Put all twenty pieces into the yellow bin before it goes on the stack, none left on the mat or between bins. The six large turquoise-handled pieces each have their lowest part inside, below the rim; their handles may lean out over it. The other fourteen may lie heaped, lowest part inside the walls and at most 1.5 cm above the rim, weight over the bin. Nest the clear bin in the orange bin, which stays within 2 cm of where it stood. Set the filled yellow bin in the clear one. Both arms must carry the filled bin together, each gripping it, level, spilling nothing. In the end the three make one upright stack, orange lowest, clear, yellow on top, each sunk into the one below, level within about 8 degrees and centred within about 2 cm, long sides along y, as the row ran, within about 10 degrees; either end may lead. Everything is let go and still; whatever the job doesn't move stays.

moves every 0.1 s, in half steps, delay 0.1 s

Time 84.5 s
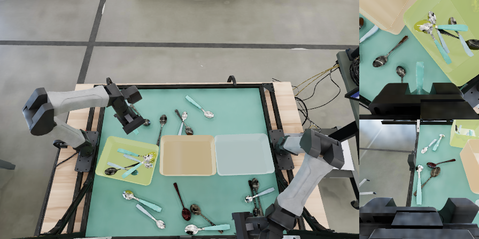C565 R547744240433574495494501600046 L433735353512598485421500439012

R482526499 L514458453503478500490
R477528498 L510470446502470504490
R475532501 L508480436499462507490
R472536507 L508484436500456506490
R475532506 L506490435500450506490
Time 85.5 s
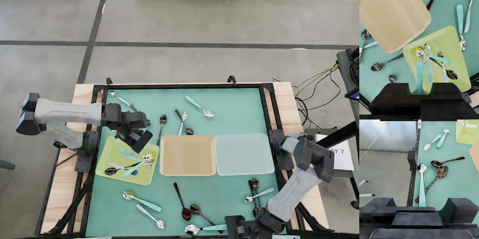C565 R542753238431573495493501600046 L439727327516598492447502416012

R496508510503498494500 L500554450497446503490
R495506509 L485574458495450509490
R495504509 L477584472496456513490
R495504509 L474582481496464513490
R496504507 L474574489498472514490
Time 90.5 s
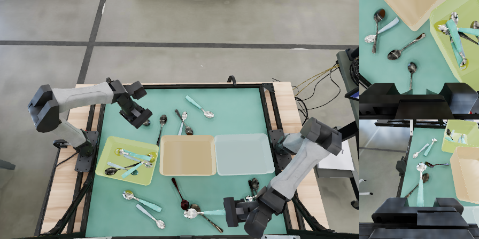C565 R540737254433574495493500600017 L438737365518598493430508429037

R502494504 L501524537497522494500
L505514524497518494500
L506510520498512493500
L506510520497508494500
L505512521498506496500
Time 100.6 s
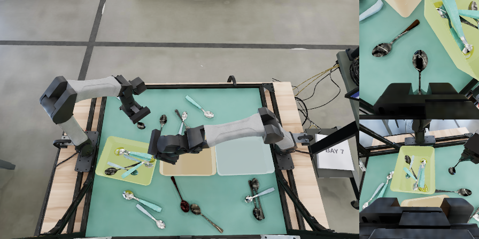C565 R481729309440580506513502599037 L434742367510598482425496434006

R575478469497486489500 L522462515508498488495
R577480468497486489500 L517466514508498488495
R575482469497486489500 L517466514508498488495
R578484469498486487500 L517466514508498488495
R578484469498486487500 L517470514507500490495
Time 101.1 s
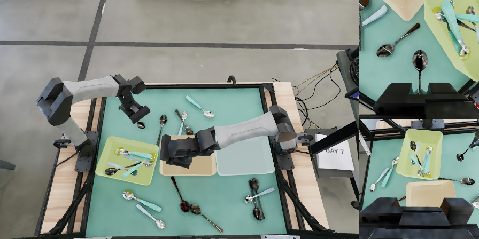C565 R494729304448585501506502600037 L434741368512598484425498433006

R577484471498486487500 L513478510504500493495
R577484471498486487500 L504492501
R576486472498486487500
R576488472498486490500
R577488471500486492500
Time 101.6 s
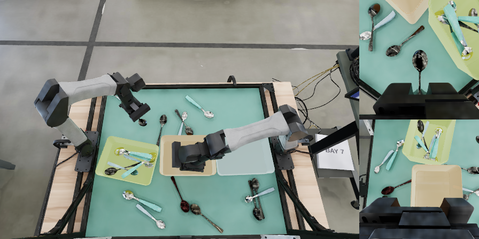C565 R509730300459591497498502600037 L436737369515598487426502433006

R578488472501486490500
R578488472501486490500
R577490476501488490500
R579492478501488490500
R577492476503488491500
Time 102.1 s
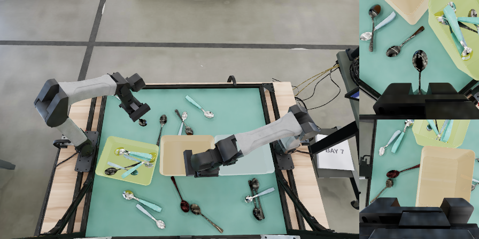C565 R526731294469595495488501599037 L436737369516598486426503433006

R578492475503488491500
R578492475503490491500
R577494479504492493500
R576494481504494493500
R576496481504494493500
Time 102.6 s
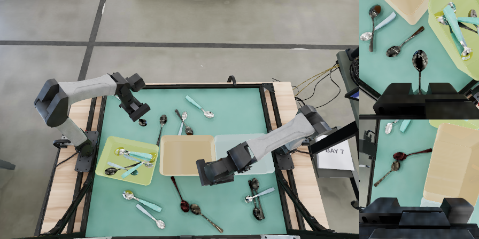C565 R541732289477597495478500598037 L436737369516598486426503433006

R576496481505494494500
R576496481505496494500
R576496484507496496500
R572498485508498497500
R573498486508498497500
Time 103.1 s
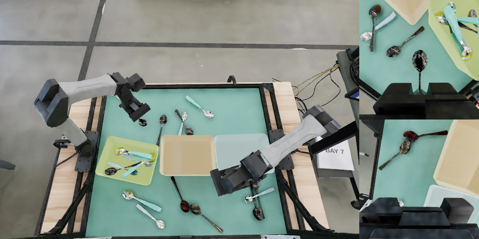C565 R555732285483598496471498596037 L436737369516598486426503433006

R573498486508500497500
R572500488507500498500
R570502487508502500500
R570506489508502500500
R570510489508502500500
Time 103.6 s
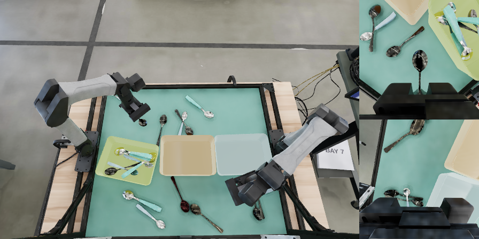C565 R570734280487599500465495593037 L436737369516598486426503433006

R568514489507504501500
R568516489506504503500
R542510496503506503500
R535512495502508504500
R529514492500508506500
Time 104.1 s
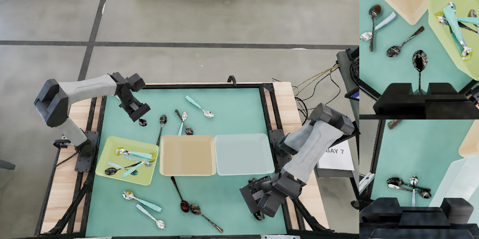C565 R583738277490599504462492592037 L436737369516598486426503433006

R535516492500506506500
R523508496500506506500
R517506497499508507500
R514506497499506507500
R516508498497506506500
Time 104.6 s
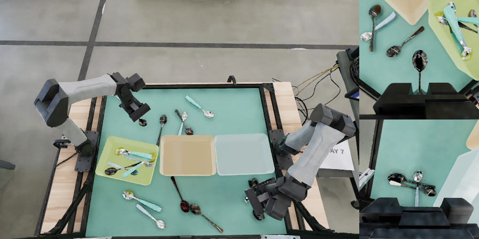C565 R589741276490599505463492592037 L436737369516598486426503433006

R513508498497506506500
R513506498497504506500
R513506498500504506500
R513506498500504506500
R507504498500504506500
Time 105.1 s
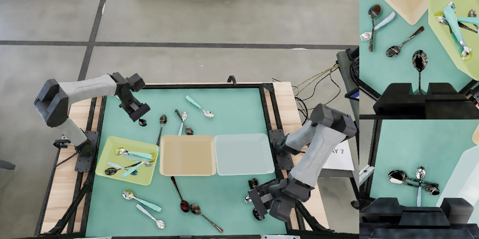C565 R592743275490599505463492593037 L436737369516598486426502433006

R504502501499504504500
R500500503499504504500
hold
hold
hold
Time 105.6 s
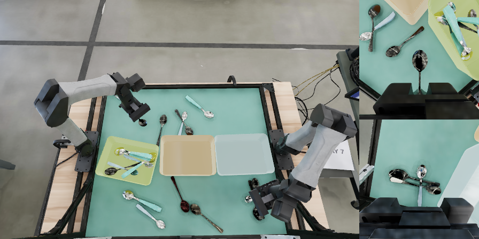C565 R593744275490599505464492593037 L436738369516598486426502433006

hold
hold
hold
hold
hold
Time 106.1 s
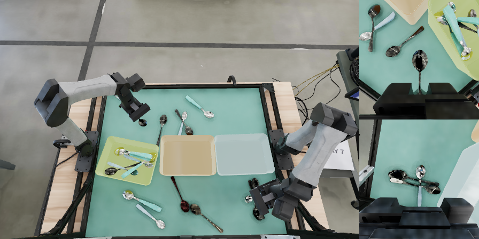C565 R593743275488599504465492593037 L436738369516598486426502433006

R493516499503500508500 L497486480
R487532496508502515500 L493472461
R484546502512502519500 L493464444501494501495
R483556509518504519500 L495466441504488501495
R488552516520504511500 L491474437504482501495
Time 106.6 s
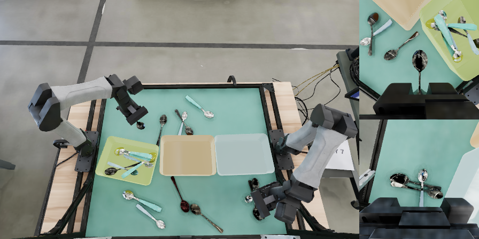C565 R590748273478597505466488593037 L435732361516598486425503434006

R489542514519504504500 L485480437504476504495
R492530512513504501500 L482484434504472504495
R496524507510502498500 L482488434504468504495
R497516509507502498500 L482494434504464501495
R499514507508500497500 L482496434503462500495
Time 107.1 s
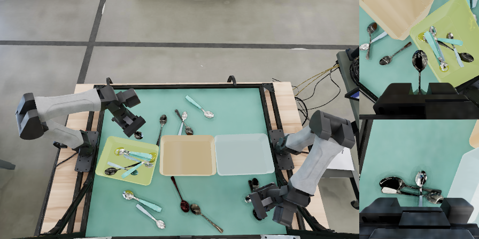C565 R589753274475596511468481593037 L432728346517598490432504427006

R499512507506500497500 L484498435503460497495
R500512506506502497500 L488500437501458496495
R500510506506502497500 L488504437500458494495
R500510506506500497500 L490508435498456493495
R500508506 L490516435496456493495
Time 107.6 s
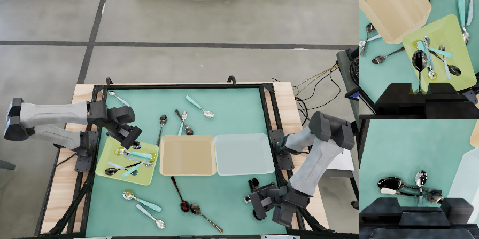C565 R589754275476596512468480593037 L429728333522597493445506417006

R500504503 L488520437494456492495
L488530440493458493495
L490536444491458492495
L491546451490460493495
L492554456489464495495
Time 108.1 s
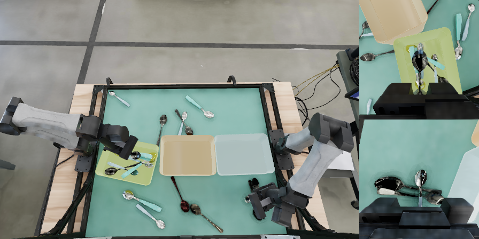C565 R589755275476596513467479592037 L427735318531595493463505407006

L494538475493472499495
L495536482494476500495
L502536486496480496495
L500540486496484496495
L495528490499488499495
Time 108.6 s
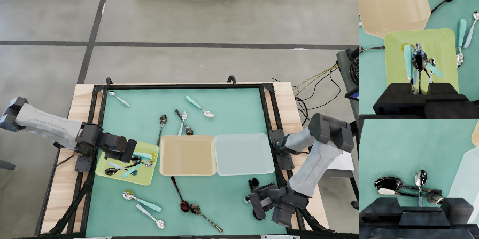C565 R589755275476596513467479592037 L426743313534594491475500403006

L500522494500492500495
L504520496501494499495
L503522497
L500524497
L500524500503496503495
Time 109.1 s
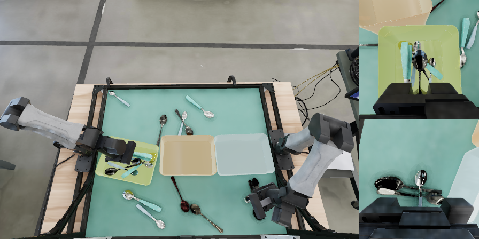C565 R589755275476596513467479592037 L426747312536593491477500403006

L500524500503496503495
L499524499
L499518499
L499512501
L501508501
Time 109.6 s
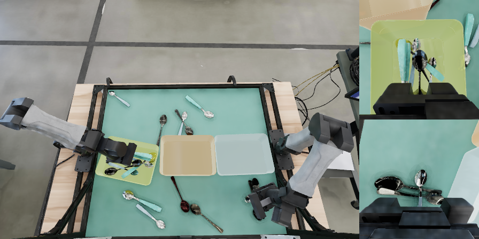C565 R589755275476596513467479592037 L425750311535593491477500403006

L503506503
L501506501
L501506501
L501506501
hold
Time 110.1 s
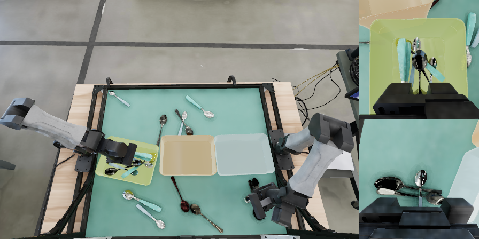C565 R589755275476596513467479592037 L426751311535593492478500402006

hold
hold
hold
hold
R499504499500502500463 L500500500500500500531
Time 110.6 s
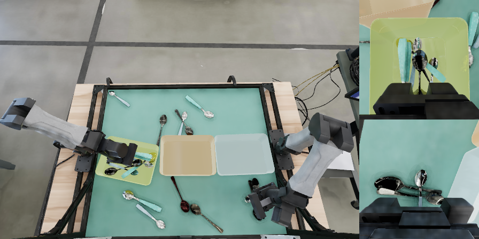C565 R589755275476596513467479592037 L426751312535593493479501402006

R499508499500502500463 L500500500500500500531
R499508499500500500478 L512474511499494501526
R499506499500500500490 L525450520499488501500
R499504499500500500490 L539432523497486500500
R499504499499500501490 L557424524494476495500
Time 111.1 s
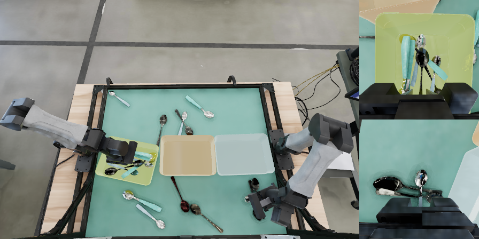C565 R589755275477596514467479592011 L426747314531595496485501401037

R500504497 L557426527493466496500
R494476500 L552436527493458499500
R490446505 L550442525490454499500
R487444499 L539456517493464499500
R474432489490500505490 L539460520494462497500
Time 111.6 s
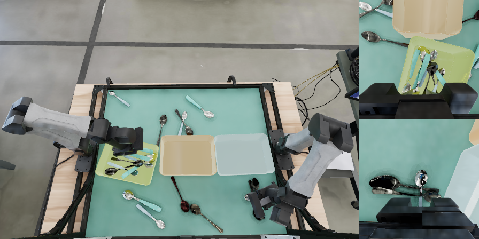C565 R589752277478596517468477592011 L433738320530596501509498400037

R464424488490498505490 L542462523493458499500
R456416497493498504490 L549460532494448497500
R450412494492496506490 L552462535496446499500
R466436495492496506490 L551468537496444499500
R480458495492496506490 L551474539496444499500
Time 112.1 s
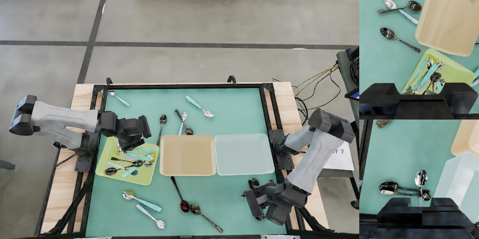C565 R582741277479596516469478592011 L439734324526596506534496406037

R494474497494496503490 L549478541497442497500
R496478499494496503490 L549482541497442497500
R497478497494498503490 L548486540497442497500
R497478497494498503490 L549490541497442497500
R497480494494500503490 L549492541499442499500
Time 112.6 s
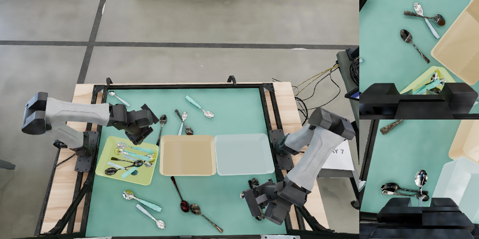C565 R581739277478596515467478592011 L447734330521597512564496423037

R497488494 L551494542499442499500
R499494499 L552496544500440497500
R501500501 L552498547498440496500
L555504549498440496500
L557508551501440496500
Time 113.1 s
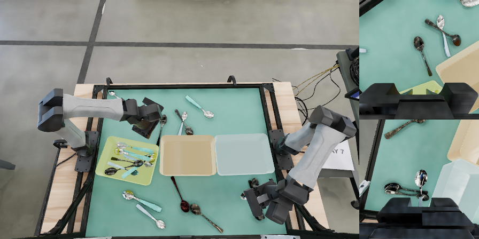C565 R581737277477596513467480592011 L456737338512598518588497453037

L555510549501446496500
L552510547501454496500
L547506544503462494500
L536498534503474494500
L533496529501484493500
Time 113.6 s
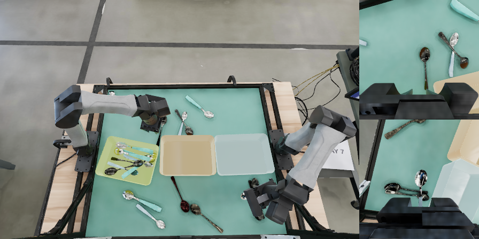C565 R581737277477596513467480592011 L462742343505598520597499478037

L533496529501490493500
L533500529501492493500
L531500526503494494500
L529498525501496496500
L528496526501496496500
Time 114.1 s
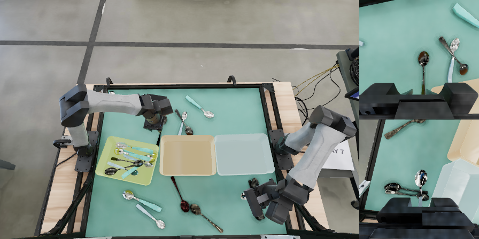C565 R581737277477596513467480592011 L465744345506598521598499481037

L529496527501496493500
L525494526501496493500
L522492521
L517490516
L519488515
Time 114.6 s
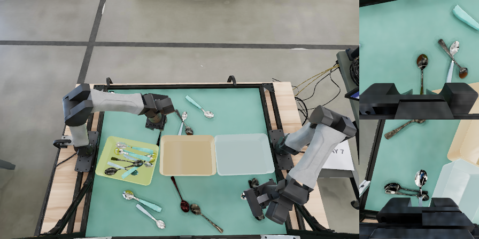C565 R581737277477596513467480592011 L466745347506598521598498482037

L519488515
L517488516
L513490512
L507496507
hold
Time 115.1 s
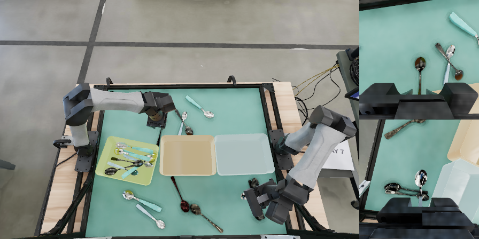C565 R581737277477596513467480592011 L469744349508597522599496483037

hold
hold
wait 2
R478488506 L501516501499502504500
R455474513 L504534501497502506500
R431470515 L504550504497502506500
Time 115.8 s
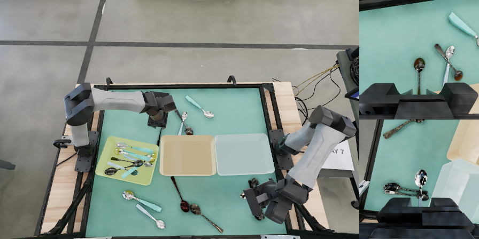C565 R579736279478597514469479593011 L470746350507597522598497483037

R422472509497496503490 L502552504499502507500
R424482511499494501490 L497542503499502507500
R427490514499496499490 L493534502497502506500
R424494514499498499490 L494524500
R423496512496498499490 L494518500497502503500
